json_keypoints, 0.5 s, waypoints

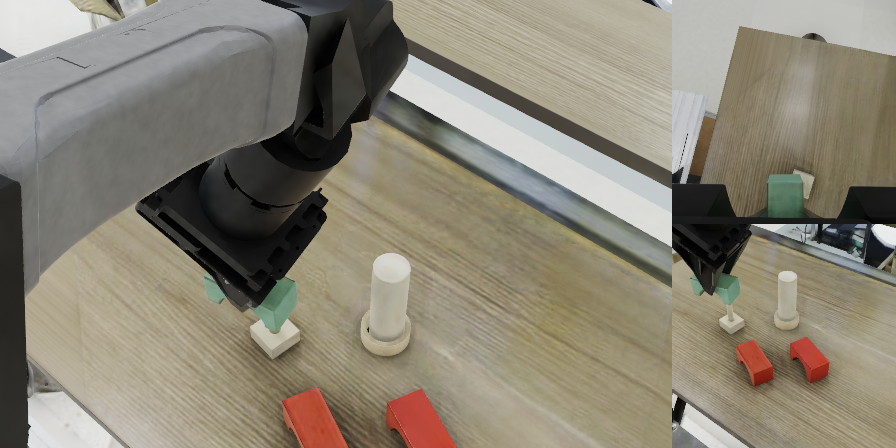R 227 90 109, -5 47 -88, 98 18 4, 27. Camera -18 -200 621, 49 42 -76, 65 -76 0
{"arm": {"points": [233.4, 33.8, 214.7, 204.4, 86.2, 108.1, 250.2, 94.4, 109.8]}}

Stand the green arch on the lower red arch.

{"arm": {"points": [228.0, -48.3, 212.9, 222.3, 11.0, 107.0, 260.1, 2.7, 107.4]}}
